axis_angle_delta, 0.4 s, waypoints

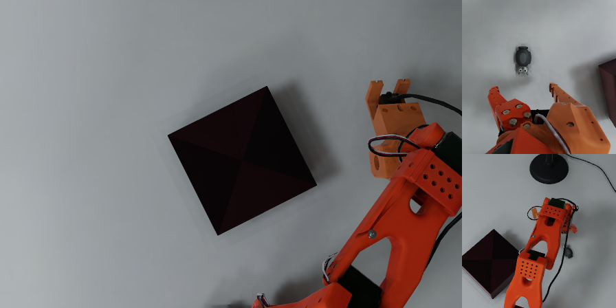R 201 -158 45, -1 1 -100, -12 99 1, 62. Camera 190 33 606, 2 -2 -100, 2 -100 2

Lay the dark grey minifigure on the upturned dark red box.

position: -2.0 -2.1 -1.8; rotation: -0.16 -0.17 -0.97 6.3; gripper: 3.6
